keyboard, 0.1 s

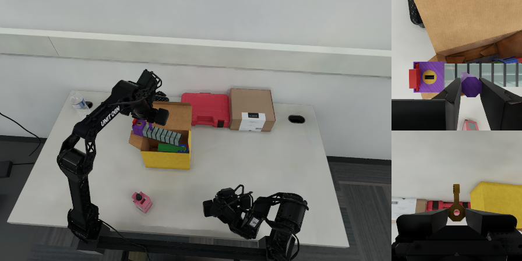R 129 975 323, -17 61 78, -98 -3 -19, 26. L -175 788 572, 8 96 28, 95 1 -30, 18. Camera 1136, 2 84 55, 100 -2 0

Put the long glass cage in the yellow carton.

R> x26 L> d2 f3 w5 q2 x18
